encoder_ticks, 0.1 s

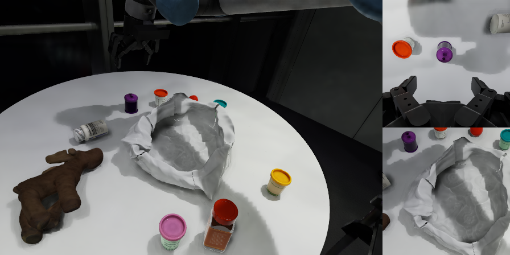R joints -185 -33 47 -122 -90 -179, 916 54 182, 30 -3 -95, 10 99 0, 85. Camera 342 420 438, 52 -63 -58, -70 -70 13
-57,1676,2583,659,1025,12,85

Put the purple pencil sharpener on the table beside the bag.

-58,1672,2583,659,1025,12,85
